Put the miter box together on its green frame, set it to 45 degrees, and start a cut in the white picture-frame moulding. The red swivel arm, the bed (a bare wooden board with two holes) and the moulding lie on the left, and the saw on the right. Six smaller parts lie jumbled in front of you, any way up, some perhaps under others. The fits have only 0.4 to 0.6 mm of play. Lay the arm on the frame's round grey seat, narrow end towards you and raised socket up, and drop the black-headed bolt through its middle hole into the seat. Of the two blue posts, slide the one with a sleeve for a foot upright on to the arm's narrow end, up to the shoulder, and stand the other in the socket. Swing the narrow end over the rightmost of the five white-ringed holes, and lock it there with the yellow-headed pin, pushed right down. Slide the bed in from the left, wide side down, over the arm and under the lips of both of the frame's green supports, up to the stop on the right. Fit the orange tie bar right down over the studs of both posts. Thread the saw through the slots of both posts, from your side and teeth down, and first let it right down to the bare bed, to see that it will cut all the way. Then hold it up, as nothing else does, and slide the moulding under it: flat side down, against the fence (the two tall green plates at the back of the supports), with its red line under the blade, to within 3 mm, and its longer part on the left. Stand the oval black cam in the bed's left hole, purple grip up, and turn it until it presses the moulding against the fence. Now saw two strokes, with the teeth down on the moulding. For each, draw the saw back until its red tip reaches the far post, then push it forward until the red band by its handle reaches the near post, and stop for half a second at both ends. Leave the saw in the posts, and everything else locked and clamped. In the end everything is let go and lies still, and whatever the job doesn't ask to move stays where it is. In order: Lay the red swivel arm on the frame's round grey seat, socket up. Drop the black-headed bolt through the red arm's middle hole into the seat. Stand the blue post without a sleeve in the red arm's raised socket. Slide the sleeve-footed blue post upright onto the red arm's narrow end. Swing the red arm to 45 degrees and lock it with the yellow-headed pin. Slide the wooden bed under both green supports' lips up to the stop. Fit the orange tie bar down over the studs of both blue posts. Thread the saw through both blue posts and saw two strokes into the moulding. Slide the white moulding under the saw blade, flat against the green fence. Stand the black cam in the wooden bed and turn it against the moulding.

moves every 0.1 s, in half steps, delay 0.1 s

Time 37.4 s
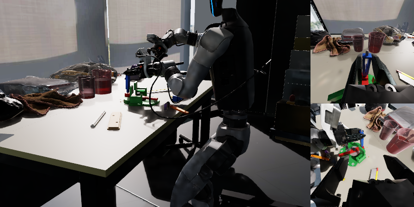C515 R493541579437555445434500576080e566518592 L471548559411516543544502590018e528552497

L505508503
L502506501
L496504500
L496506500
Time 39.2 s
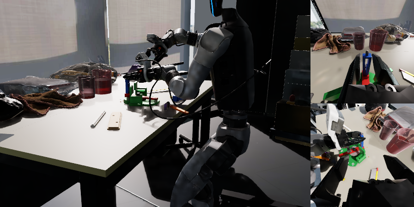C515 R493541579437555445434500576080e566518592 L471552558411516542543502590023e529553496

L504502502
L502502501
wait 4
R492494507519496512500 L500500500500500500507
R484488514538492522500 L500500500500500500507
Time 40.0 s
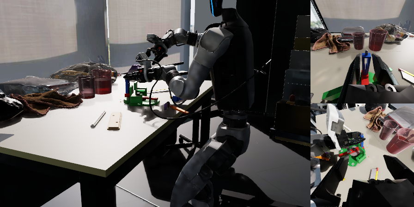C515 R493541579437556446434498575080e566518592 L471552559411516542543502590025e529553496

R480482517554488531500 L519480489498504499500
R479482516557486533500 L540460478496508498500
R479480510556484535500 L556456468491520496500
R481480506555484534500 L559466463487530494500
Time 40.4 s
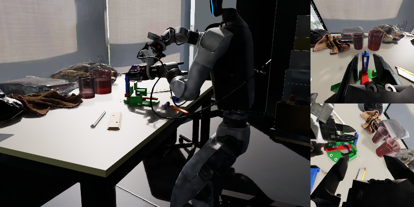C515 R488537581428558461433458561080e567517593 L478547555415518549550504586029e529554491

R483476498554480536500 L560488456483544489514
R487478491555478534500 L564504456480552486514
R491478482553476533494 L568518454479558485524
R493476479552474535494 L571526453477560484517
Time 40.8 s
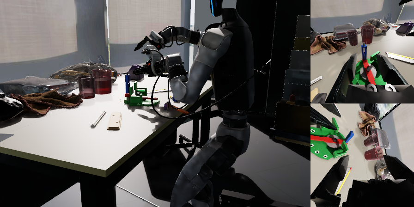C515 R486531579421552468439428534077e569516593 L489548547435532569574509566054e528552478

R496478471550472534493 L572532451477562484525
R498480468548470533500 L572534451479562483518
R506484461547468530494 L570536450479560483515
R510488458547466530500 L566534453483558485507
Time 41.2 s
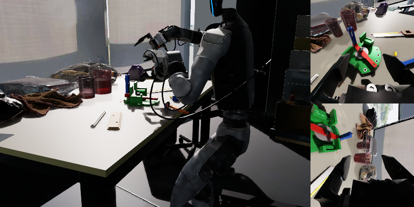C515 R486527573417545467452412500069e570515594 L502556537469549581595506532080e527545462

R516496450548464529494 L564536452482558487500
R521502445547460526500 L558538451483558489500
R526506444546458525494 L536524469488536492500
R528508445545458522500 L510510485496514496500
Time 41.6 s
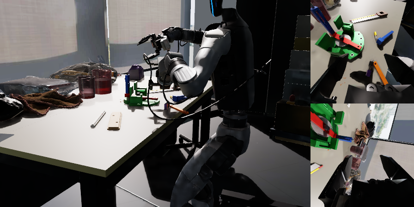C515 R489526562419541459472410466061e571515594 L513562531498558582600501502081e528538452

R532514445545458522494 L496500496
R538520447544458520500 L489502495
R545530451546456516493 L489502495e497486492
R550540454546454512495 L489502495e497484492
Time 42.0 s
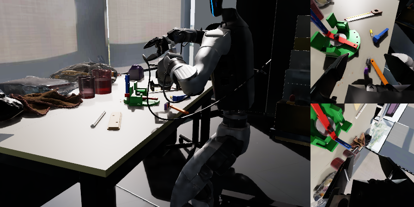C515 R495529554424543451493419441054e572514594 L513562531499558582600500501081e528537451

R555548458545452509494 L493500496
R556552459545452509500
R558556469546454507494 L496500498
R562560475547454505500 L496500498
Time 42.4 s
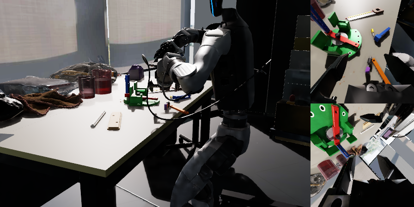C515 R506538545438554443521442422046e573513595 L512562530498558581600500502081e528535451

R564566489547456499500
R566570497548456497500
R568574512550458494500e506504501
R571576520551458492500e506506501
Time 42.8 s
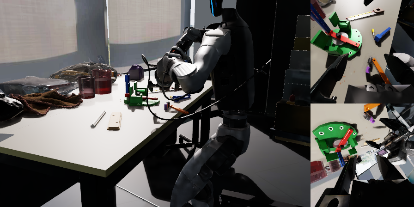C515 R518549545454571447543465417045e574512595 L512562530498558581600501503081e527535450

R569572532552462490500
R566568542553464488500 Le497488496
R565570557555468485500 Le496488496
R563568565555470485500
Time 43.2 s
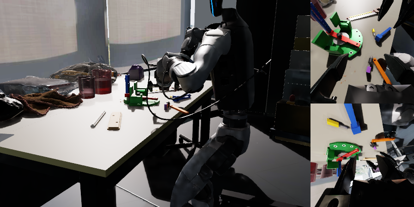C515 R527559550467586460559486420045e575512595 L511562530497558581600501503081e527534450

R556570566552474486500
R551572564547478486500
R533552541530488488500
R520528519514496494500
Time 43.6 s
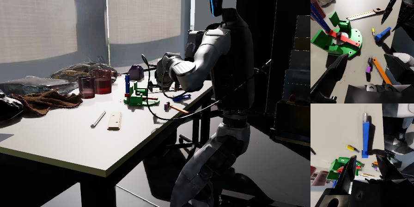C515 R535569560476595482569503428045e575512595 L512562530498558581600501503081e527534450

R511512505
R510508503
R510508503
R510508503
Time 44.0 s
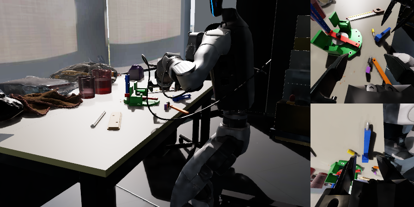C515 R536570561477596483569504428045e575513595 L512562530498558581600501503081e527534450

R506506501
R504504502
hold
hold
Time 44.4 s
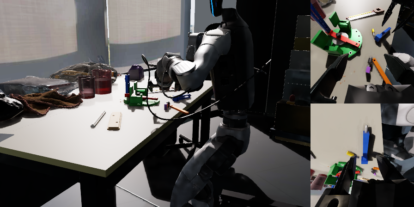C515 R536570561478596483569503428045e575513595 L512562530498558581600501503081e527534450

hold
hold
R496514503499500497485
R494528504496502496485
R490534502496500498492
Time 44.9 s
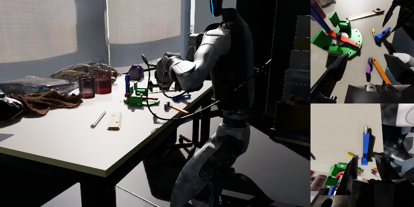C515 R536573561479596482569501427031e575514595 L512562530498558581600501503081e527534450

R492532498
R493522496
R495514497
R496504498500500500470e493490501
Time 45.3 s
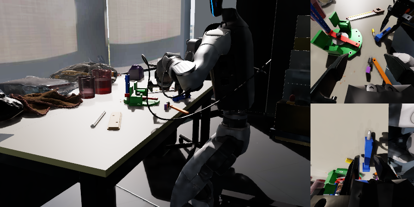C515 R535577562479596482569501427022e574516594 L512562530498558581600501503081e527534450

R498502495500500500470e493488501
R500500496498500499485
R504502496496500498488
R503500495498500499488
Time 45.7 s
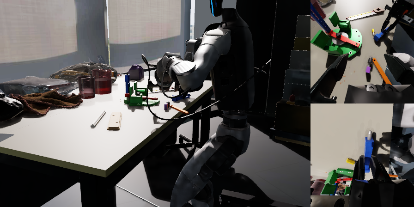C515 R535577562479596483569502427012e574516594 L512562530498558581600501503081e527534450

R502500496498500499488
R502500496
R503500495
hold
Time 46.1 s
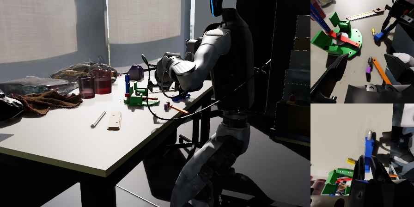C515 R535577561479596482568501427012e575514595 L512562530498558581600501503081e527534450

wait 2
R497472496492504503490
R496442496484506505490
R486430493470514510490
R480436486461518512490
R476454481449524512490
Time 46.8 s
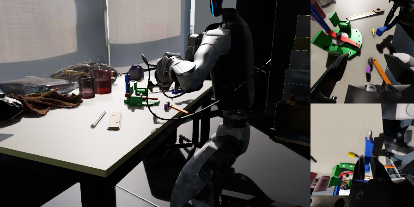C515 R535568560475591466562488422012e581511595 L512562530498558581600501503081e527534450

R472462484445528512490
R468468484443532512490
R467470486445534511490
R469472487447538507490
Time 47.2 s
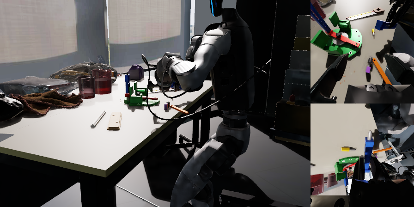C515 R532564556465576445549465420012e586511595 L512562530498558581600501503081e527534450

R470474487448540505490
R471474490448542501490
R472476493449544499490
R472476493451544495490
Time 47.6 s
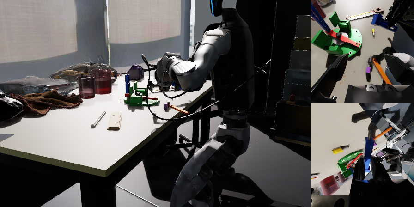C515 R529562554451557434528439426012e589513595 L512562530498558581600501503081e527534450

R474478489451544491490
R476480490452544485490
R479484489452544480490
R481484488453542478490
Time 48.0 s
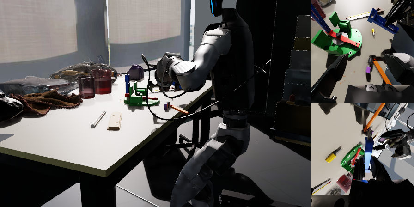C515 R525559552438543434504418443012e591516594 L512562530498558581600501503081e527534450

R482484487453542478490
R482484487453540474490
R483486485454538472490
R485488486454534468490
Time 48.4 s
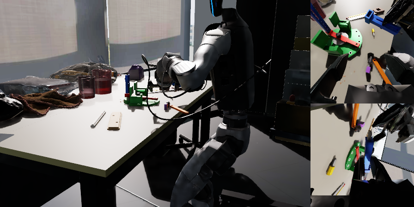C515 R521557549428535440480407470012e592519594 L512562530498558581600501503081e527534450

R485488486453532465490
R485488486454530463490
R487488487454530461490
R487488485453528461490
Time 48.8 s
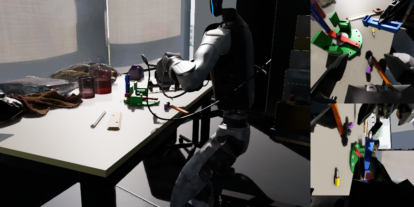C515 R518556548424536445453412507012e591522594 L512562530498558581600501503081e527534450

R487488485453526461490
R487488482451520460490
R487488485452518458490
R487488485452514458490
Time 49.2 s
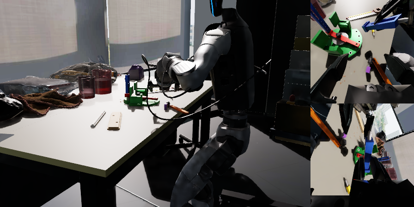C515 R515555545427539444436433538012e588524593 L512562530498558581600501503081e527534450

R487488485452512458490
R487488485449510459490e484522496
R487490487450510457490e483522494
R486488488449508459490
